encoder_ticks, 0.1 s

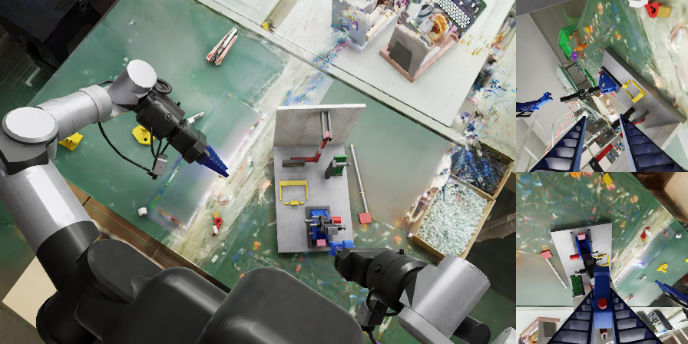R joints -100 -84 83 -140 86 -49 -40, 279 -76 285, 9 38 -92, -53 80 28, 20. L joints -42 82 -63 -77 158 73 -37, 308 240 195, -11 -85 -52, 44 43 -79, 45. Camera 118 25 1130, 24 15 -96, 53 -85 0
905,1089,2997,454,3021,1487,1598,20,1573,2978,1333,1172,3843,2880,1630,45

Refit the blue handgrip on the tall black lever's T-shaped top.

883,1158,3030,465,3178,1423,1690,0,1573,2978,1333,1172,3843,2880,1630,46
